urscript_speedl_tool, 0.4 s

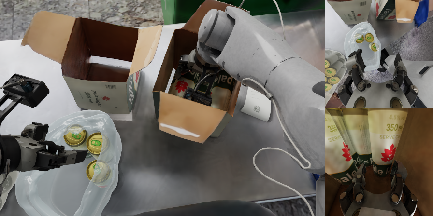R 82 813 399, -20 98 6, -93 -21 29, 73. L -182 580 141, 45 84 30, 86 -33 -38, 85. Camera 912, 0 94 35, 100 0 0

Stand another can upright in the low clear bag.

speedl(in_tool([-0.002, 0.004, 0.037, 0.29, 0.00, 0.01]), a=5) # right
rq_move(103) # right
speedl(in_tool([0.000, 0.000, 0.000, 0.00, 0.00, 0.00]), a=5) # left
rq_move(73) # left
